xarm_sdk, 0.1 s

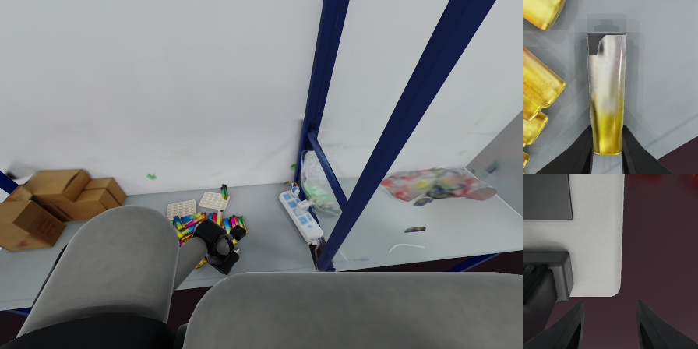R 67 -198 -167, -1 0 -100, 1 -100 0, 38. L 317 187 15, 5 -5 -100, -56 -83 2, 19. Base. Camera 64 62 717, 70 1 -72, 0 -100 0
right.set_servo_cartesian([66.6, -198.4, -167.5, 179.8, 0.5, 0.3])
right.set_gripper_position(362)
left.set_servo_cartesian([317.1, 187.2, 15.3, 178.9, -4.0, -33.9])
left.set_gripper_position(182)
base.move(0.0, 0.0, 0.0)

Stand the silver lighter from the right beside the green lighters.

right.set_servo_cartesian([66.3, -198.4, -167.5, 179.8, 0.6, 0.3])
right.set_gripper_position(358)
left.set_servo_cartesian([314.0, 186.2, 14.5, 178.8, -3.5, -41.3])
left.set_gripper_position(138)
